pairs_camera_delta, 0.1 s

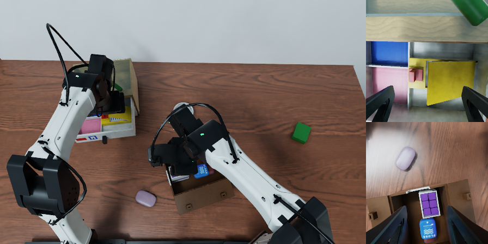R -31 126 724, -42 42 81, -13 -90 41, 49. L -253 -45 819, -13 17 98, 98 -11 15, 77. Camera 879, -1 -46 -89

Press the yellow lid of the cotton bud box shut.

R: position x=+27 y=+5 z=+20 rotation rx=-1.3 ry=+2.4 rz=-11.8 grip=+1 | L: position x=+1 y=-4 z=-4 rotation rx=+1.1 ry=+0.1 rz=+0.4 grip=+1
